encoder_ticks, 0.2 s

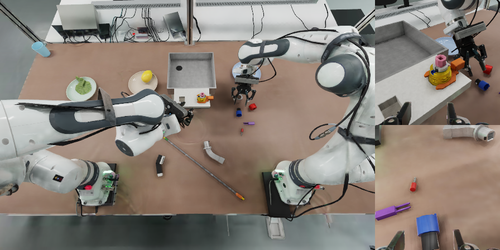R joints 5 39 14 -100 12 95 -147, 410 -300 66, -73 11 -67, 25 96 -11, 57. L joints -22 -14 -41 -143 114 165 -134, 274 24 290, 66 -53 -53, -63 -78 0, 42. Camera -54 20 937, 35 1 -94, -1 -100 -1
2103,2495,2210,915,2185,3127,370,57,1795,1884,1586,423,3346,3930,522,42

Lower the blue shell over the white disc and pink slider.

2070,2526,2249,945,2158,3103,330,58,1795,1888,1587,428,3348,3933,521,42
